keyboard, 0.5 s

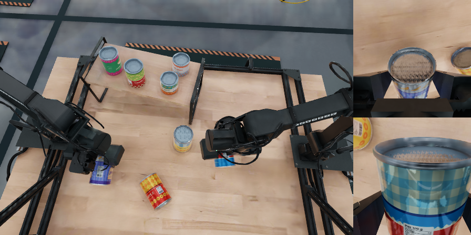R 167 717 229, -14 99 10, 98 12 14, 67. L -231 733 192, 20 94 -27, 95 -25 -17, 67. Camera 810, 1 89 45, 100 -2 0

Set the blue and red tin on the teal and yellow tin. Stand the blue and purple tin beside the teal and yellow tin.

R> a24 r38 w13 i15 q8 j9 x11 L> d45 r12 w28 i14 e8 l10 x11
